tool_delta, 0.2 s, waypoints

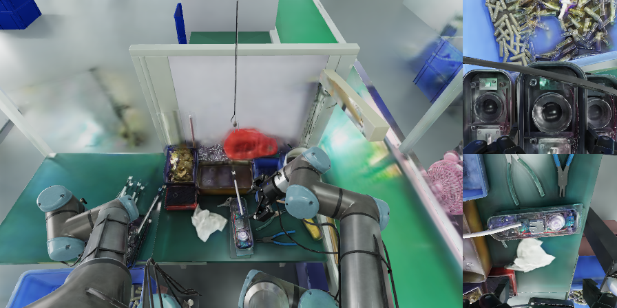R 66 763 384, -53 85 -1, 2 0 -100, 88. L -475 893 316, 0 100 0, -99 0 16, 74. Camera 980, 0 78 63, 100 0 0

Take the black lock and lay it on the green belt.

R500500500500500501500 L478437444500499523476
